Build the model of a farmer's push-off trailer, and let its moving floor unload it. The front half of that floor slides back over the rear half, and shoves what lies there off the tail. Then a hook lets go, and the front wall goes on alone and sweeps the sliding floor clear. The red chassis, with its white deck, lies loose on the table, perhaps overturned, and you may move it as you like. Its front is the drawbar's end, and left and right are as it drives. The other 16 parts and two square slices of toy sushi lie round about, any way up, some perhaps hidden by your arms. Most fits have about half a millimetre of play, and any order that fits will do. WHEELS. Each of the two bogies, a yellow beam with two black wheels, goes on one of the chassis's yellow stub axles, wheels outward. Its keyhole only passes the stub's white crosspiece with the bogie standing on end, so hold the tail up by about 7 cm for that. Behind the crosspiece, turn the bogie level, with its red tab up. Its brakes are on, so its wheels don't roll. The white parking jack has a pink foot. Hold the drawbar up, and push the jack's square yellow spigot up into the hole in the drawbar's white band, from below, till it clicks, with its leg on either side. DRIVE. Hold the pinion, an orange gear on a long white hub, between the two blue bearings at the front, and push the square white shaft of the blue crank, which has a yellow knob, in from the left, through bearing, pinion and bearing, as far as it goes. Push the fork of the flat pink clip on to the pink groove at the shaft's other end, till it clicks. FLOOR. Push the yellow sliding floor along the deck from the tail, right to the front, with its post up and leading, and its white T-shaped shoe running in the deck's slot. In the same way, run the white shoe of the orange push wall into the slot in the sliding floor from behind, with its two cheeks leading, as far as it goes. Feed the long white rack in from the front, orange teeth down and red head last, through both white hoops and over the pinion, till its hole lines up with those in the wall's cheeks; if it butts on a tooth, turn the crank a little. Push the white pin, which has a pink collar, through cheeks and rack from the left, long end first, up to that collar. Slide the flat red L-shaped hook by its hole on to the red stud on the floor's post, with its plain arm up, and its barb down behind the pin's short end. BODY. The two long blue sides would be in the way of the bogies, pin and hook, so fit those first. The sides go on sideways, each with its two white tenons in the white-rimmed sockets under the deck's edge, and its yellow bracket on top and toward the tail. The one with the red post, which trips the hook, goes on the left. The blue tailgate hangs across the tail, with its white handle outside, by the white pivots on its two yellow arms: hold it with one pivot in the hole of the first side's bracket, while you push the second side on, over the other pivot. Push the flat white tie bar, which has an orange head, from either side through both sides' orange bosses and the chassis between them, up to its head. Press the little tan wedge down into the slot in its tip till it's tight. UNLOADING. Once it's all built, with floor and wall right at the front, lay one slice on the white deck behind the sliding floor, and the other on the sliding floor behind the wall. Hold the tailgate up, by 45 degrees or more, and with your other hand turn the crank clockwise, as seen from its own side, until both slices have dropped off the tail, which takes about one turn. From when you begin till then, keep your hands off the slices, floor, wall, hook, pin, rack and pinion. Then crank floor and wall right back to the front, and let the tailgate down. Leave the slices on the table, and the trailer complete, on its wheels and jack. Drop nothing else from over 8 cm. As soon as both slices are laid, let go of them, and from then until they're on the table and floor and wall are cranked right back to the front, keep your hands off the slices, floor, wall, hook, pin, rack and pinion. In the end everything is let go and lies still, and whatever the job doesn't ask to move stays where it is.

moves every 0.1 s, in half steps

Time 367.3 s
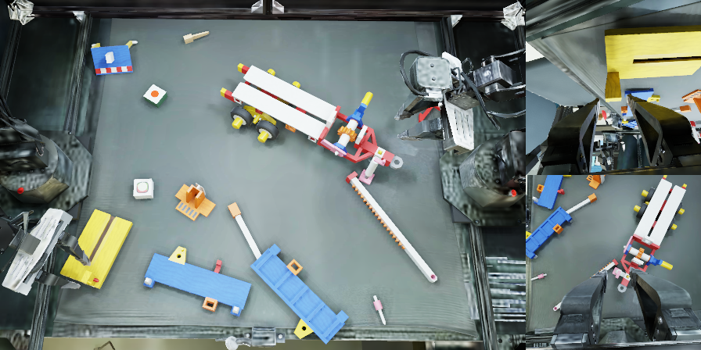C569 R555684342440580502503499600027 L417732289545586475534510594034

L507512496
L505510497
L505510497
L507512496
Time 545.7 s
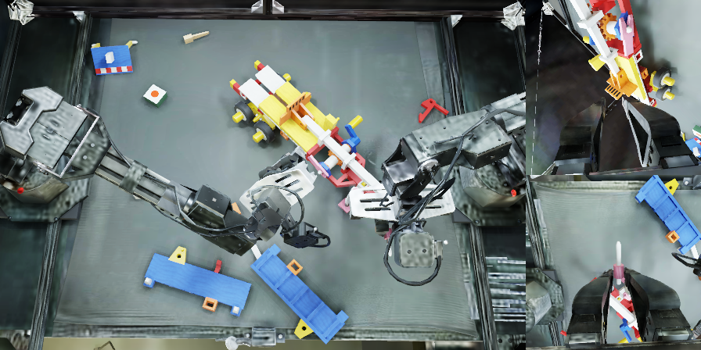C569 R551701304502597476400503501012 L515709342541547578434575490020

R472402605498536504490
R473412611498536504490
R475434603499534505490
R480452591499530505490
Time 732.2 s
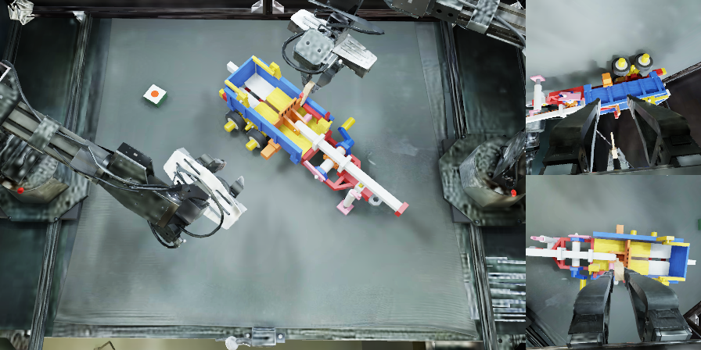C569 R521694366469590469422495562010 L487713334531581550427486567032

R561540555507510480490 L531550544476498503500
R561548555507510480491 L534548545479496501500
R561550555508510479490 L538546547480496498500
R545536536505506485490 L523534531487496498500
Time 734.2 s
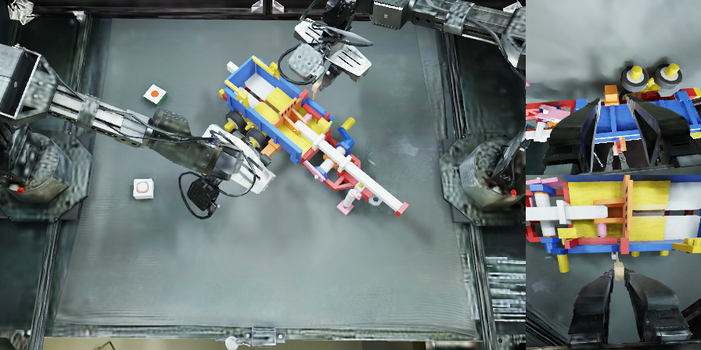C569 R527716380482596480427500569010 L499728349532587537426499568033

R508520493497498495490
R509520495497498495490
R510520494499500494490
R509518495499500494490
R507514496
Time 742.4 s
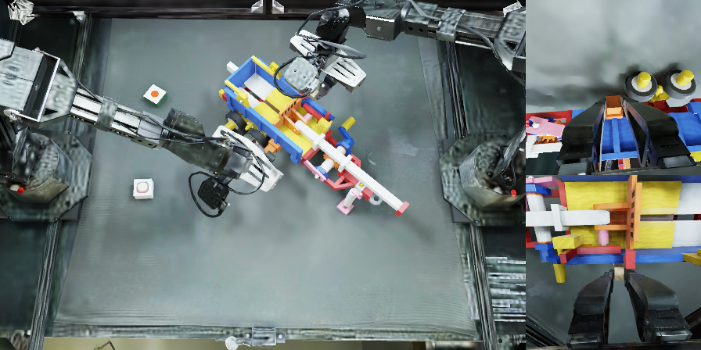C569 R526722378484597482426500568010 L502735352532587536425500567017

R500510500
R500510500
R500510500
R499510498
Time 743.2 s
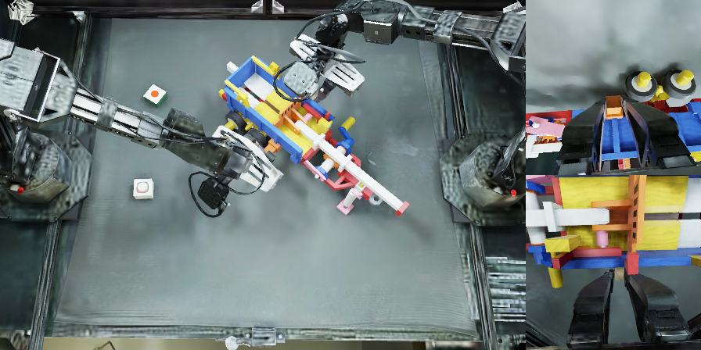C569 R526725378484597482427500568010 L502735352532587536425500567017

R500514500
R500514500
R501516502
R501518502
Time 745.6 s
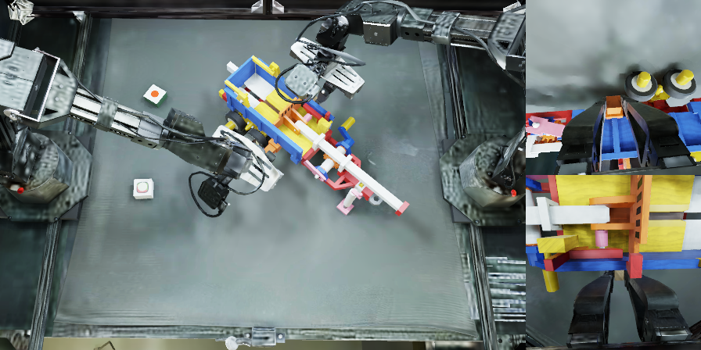C569 R526728378482596480426500567010 L502735352532587536425500567017

R503504501492502507491
R501504502495502503491
R501504502
R503506501
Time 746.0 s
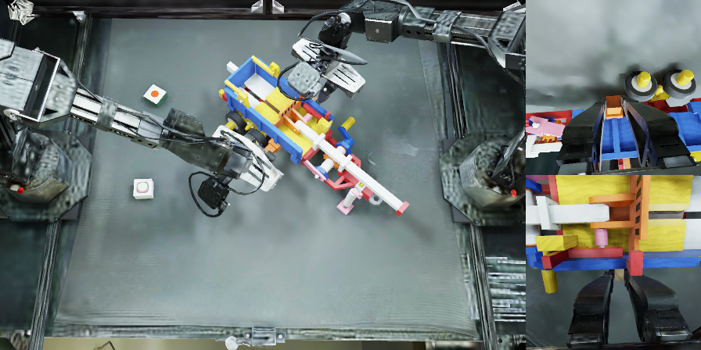C569 R527728378480595478427500568010 L502735352532587536425500567017

R503508501
R503510501
R503512501
R503514501
R500514500
R501516502
R501518502
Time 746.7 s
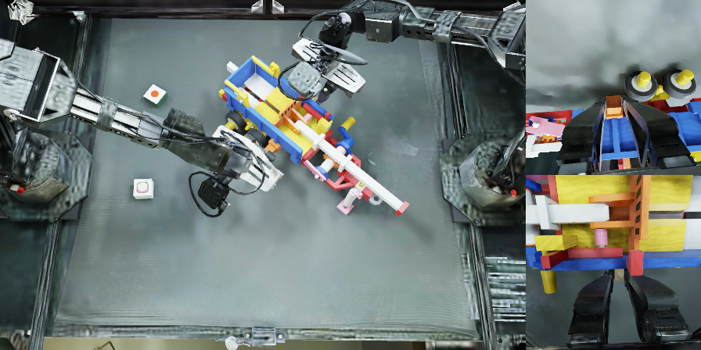C569 R526729378479595478427500568010 L502735352532587536425500567017

R501518502
R500500500
R500500500
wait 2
R500502500500500500514 L498500501500500500514
R500504500500500500510 L499500498498500501510
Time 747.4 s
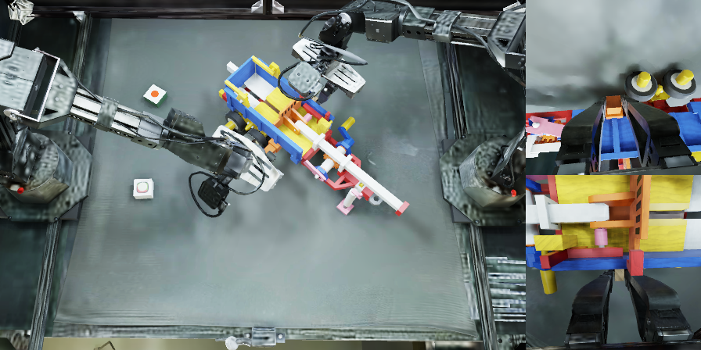C569 R527729378479595478427500568016 L502735352532587536425500566023

R500502500500500500507 L500500500500500500508
R502500499
hold
hold
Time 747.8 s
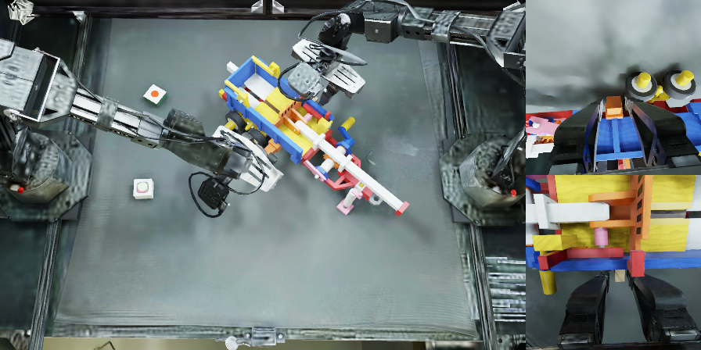C569 R527729378479595477427500568020 L502735351532587536425500566027

hold
hold
hold
R497496502
hold
hold
R498496501
hold
R499496503
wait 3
R500488504 L495490496
R503480505 L491482493
R505466509 L488468488
R505454513 L486456480
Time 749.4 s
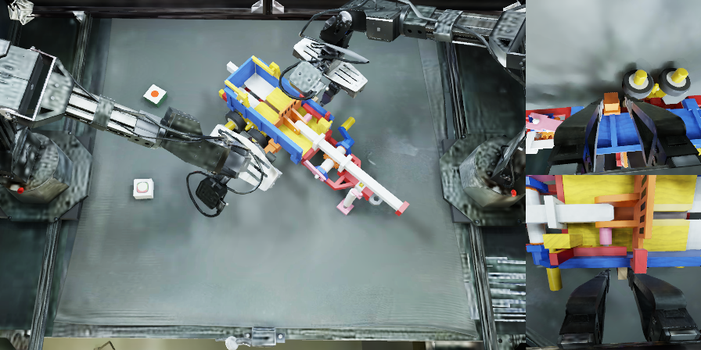C569 R528727377480595476426501567020 L501732351531587537425499566027

R514444515494504506510 L469460479494494501525
R522442510485504506510 L452470478489486502525
R526446505475506508506 L431482478484478505515
R528454500468508510500 L418494479482474506500
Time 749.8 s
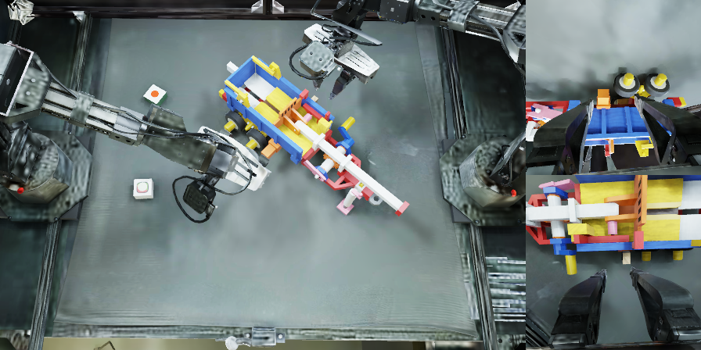C569 R531719378477591467428507569029 L493727348527590534419502559052

R520468498476506507500 L433500486487480505500
R520474495476506507500 L432504484485478506500
R522480489473506509500 L424506485484474508500
R523486491474506506500 L428504485485478506500
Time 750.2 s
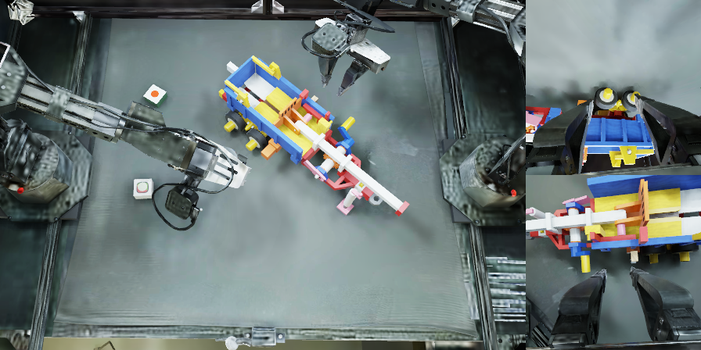C569 R534715377471584454430514570029 L481727345520594529411504546052

R528494493472506507500 L425504484484478508500
R530500487469506507500 L419508481481474507500
R526502489471506506500 L428506485484476508500
R526508489470506504500 L425508484484476508500
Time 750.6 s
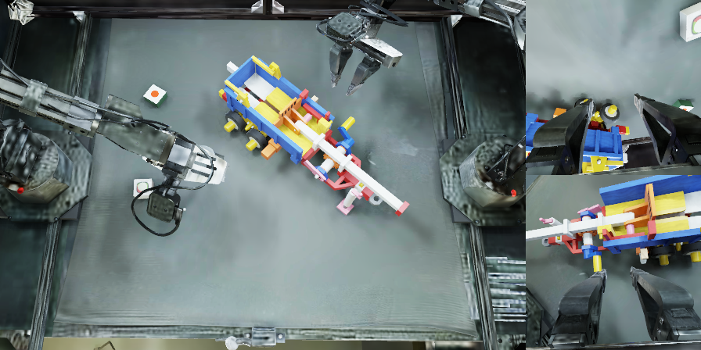C569 R538713376466576444431520570029 L471727343514596523406505534052

R527516486465504504500 L418510484482474509500
R526518489470504504500 L427508483484476508500
R529522490468506505500 L425508484484476508500
R529526485466506506500 L417510482482474509500
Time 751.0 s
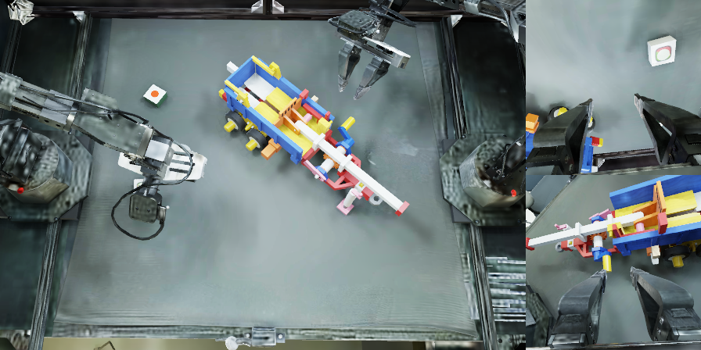C569 R542715374461564434432529568029 L459727340508598515402505519052

R526526489470506504500 L428510485485476509500
R524526490472506503500 L427512483483476510500
R522528487472504503500 L426512486483476510500
R521528488474504504500 L429510486485476509500
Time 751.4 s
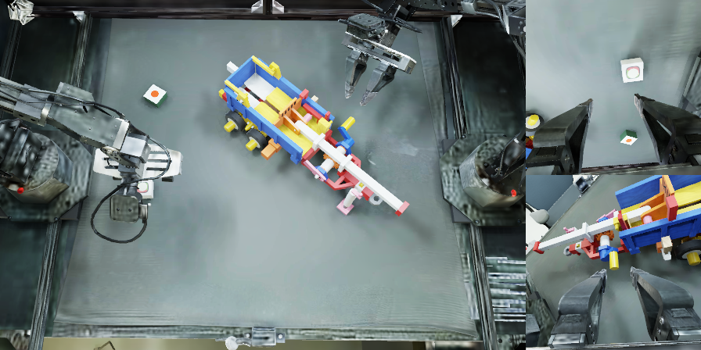C569 R546719373457551425433538564029 L446728337503600505400503503052

R514518492483502503500 L452512494491484508500
R509512495491502501500 L462520495492488507500
R506508494493500500500 L467526496494488506500
R506506494495500499500 L467530496494488506500
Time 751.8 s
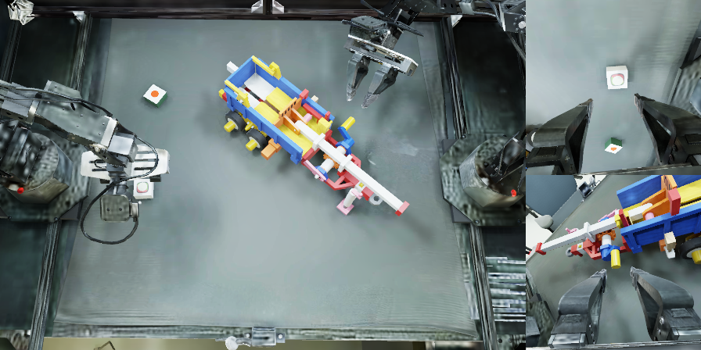C569 R547720372455547424433539564029 L440729336501600501400501496052

R506506494 L475526497494490506500
R506506494 L481526500496494505500
R505504497 L488524500498496504500
R503502498 L491524501
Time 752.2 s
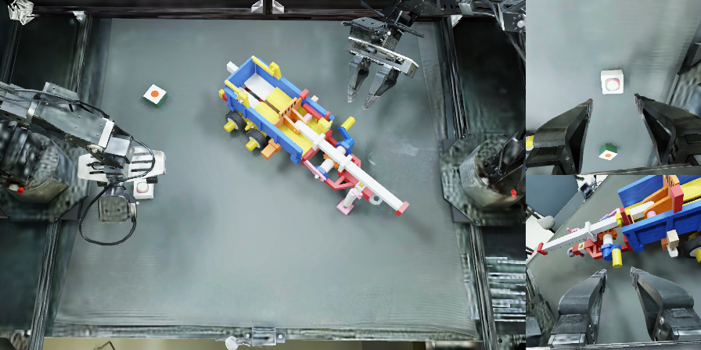C569 R547721372456546423434541563029 L438732335501600499400501494052

L491526501
L491528501499496505500
L491528501499496505500
L492522502499498505500
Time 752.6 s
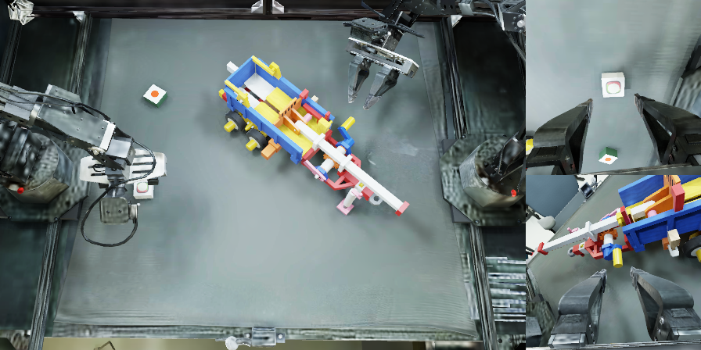C569 R547721371456546423434541563029 L438734335501600499400501494052

L489518502500498507500
L491514501501498506500
L489514502501498506500
L491512501
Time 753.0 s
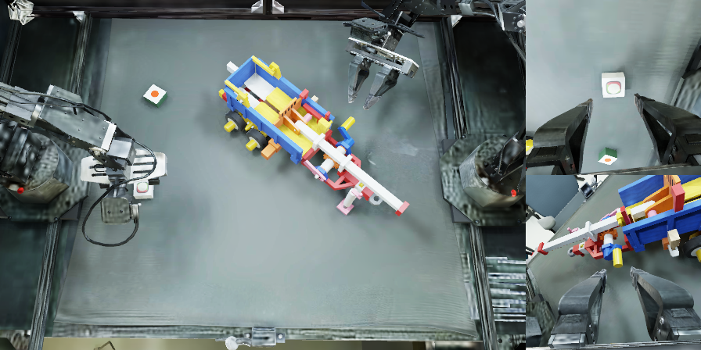C569 R547721371456546423434541563029 L438735336501600499400501493052

L491512501
L493510500
L495506499
hold
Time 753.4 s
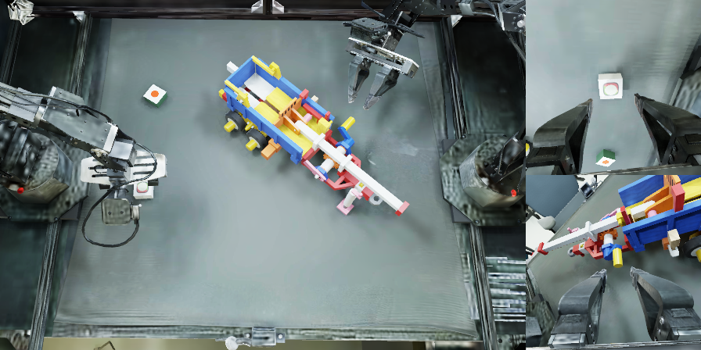C569 R547721371456546423434541563029 L437736336499600500400499493052

hold
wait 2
L501504502
L502510503
L502514503
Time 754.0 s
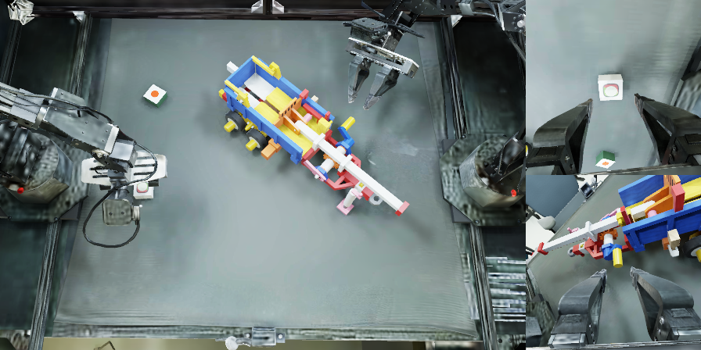C569 R547721371456546423434541563029 L437737336499600499400499492052

L502514503501500497500
L501516506
L503514505
L501516506
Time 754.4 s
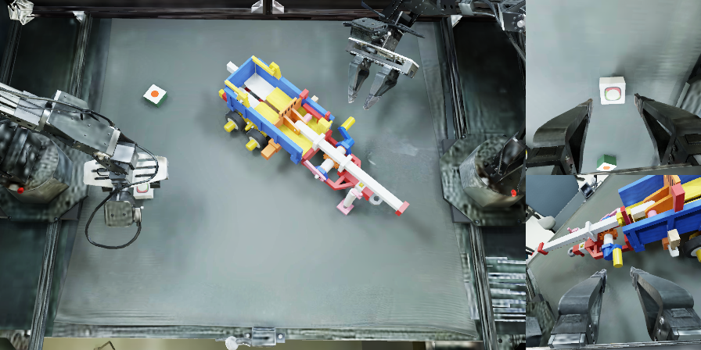C569 R547721371456546423434541563029 L438740336500600499400500493052

L501516506
L501514506
L500514504
L499516505
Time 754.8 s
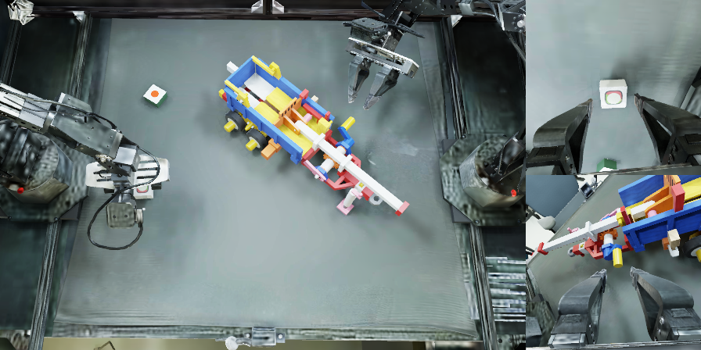C569 R547721371456546423434541563029 L438742336500600500400500493052

L500514504
L500514504
L499516505
L500514504
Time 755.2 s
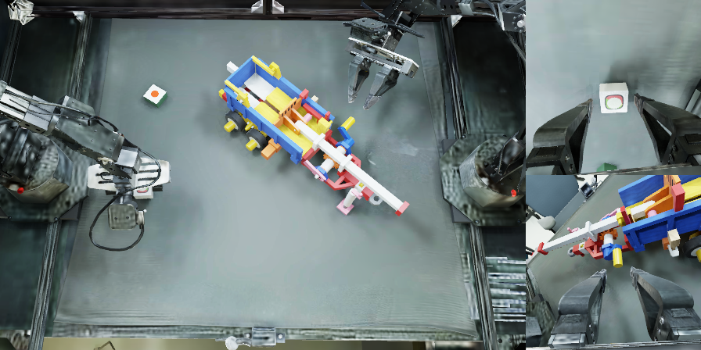C569 R547721371456546423434541563029 L438744336500600500400500493052

L500510504
L499506505
L500502504
L499502505
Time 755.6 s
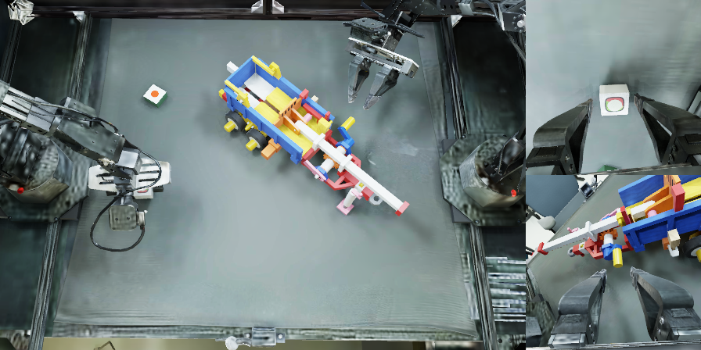C569 R547721371456546423434541563029 L438746336500600500400500493052

L500500504
L498500504
hold
L498500501500502500460
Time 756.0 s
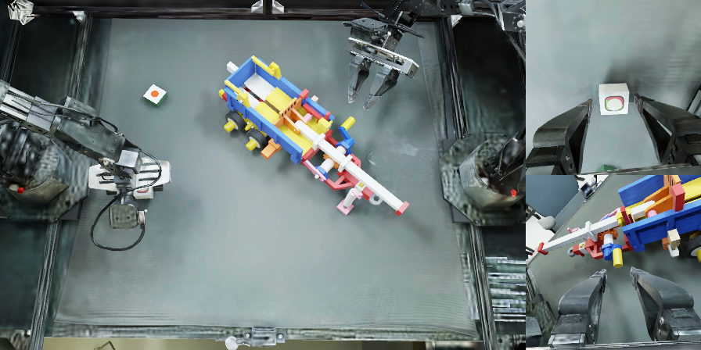C569 R547721371456546423434541563029 L438746336500600500400500492045

L498500501501502502460
L500500500500502500461
L503498501500500500464
L503498501500500500464
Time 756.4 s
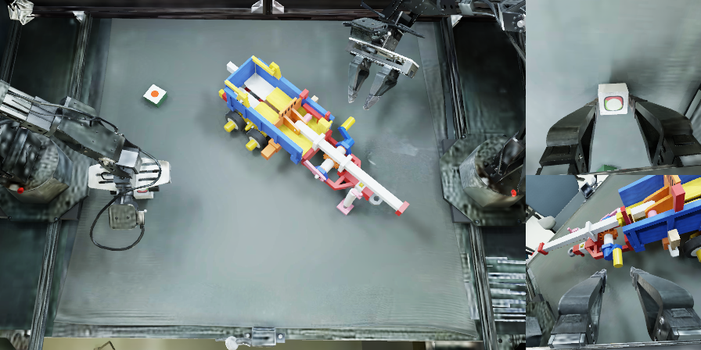C569 R547721371456546423434541563029 L437746336500600500400500493036

L500500500500500500464
hold
L503498501
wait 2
L502488499
L502478499
L503462501
L508450498
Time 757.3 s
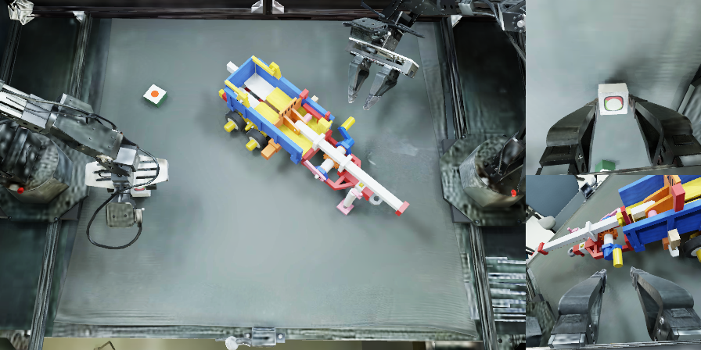C569 R547721371456546423434541563029 L436742337498600500400498493036

L523442500500504496490
L536438502499506494490
L558436507499510491490
L573436513499514491490
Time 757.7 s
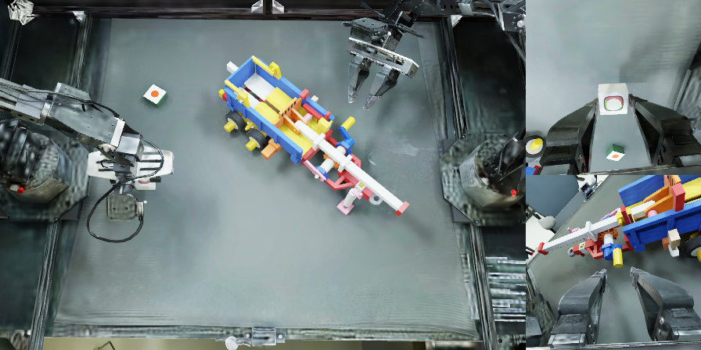C569 R547721371456546423434541563029 L443733338500600500400500499036

L587432520499520491490
L594430525500522493490
L600426536500524493490
L606422541500526493490
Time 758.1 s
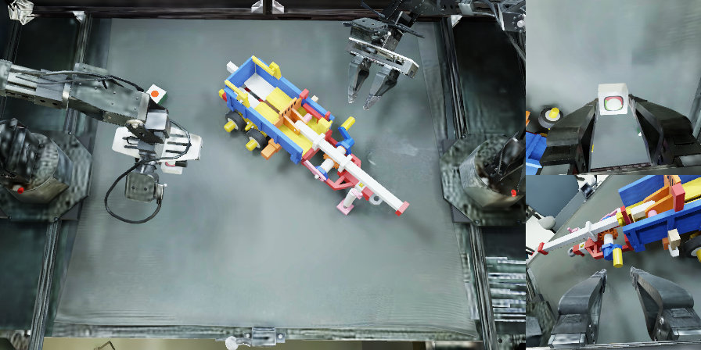C569 R547721371456546423434541563029 L458721343504600500401504515036

L605422551501528495490
L604424557501530495490
L588438557502526496490
L574448554502524496490
